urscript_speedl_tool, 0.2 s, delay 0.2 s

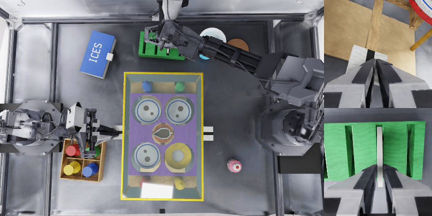R 19 762 311, 1 96 28, 100 1 -9, 6. L -158 730 -19, 89 46 -6, 13 -37 -92, 0. Camera 865, -1 100 9, 100 1 0

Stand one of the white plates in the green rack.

speedl(in_tool([-0.002, -0.001, 0.006, 0.00, 0.00, 0.00]), a=5) # right
rq_move(255) # right
speedl(in_tool([0.000, 0.000, 0.000, 0.00, 0.00, 0.00]), a=5) # left
rq_move(255) # left
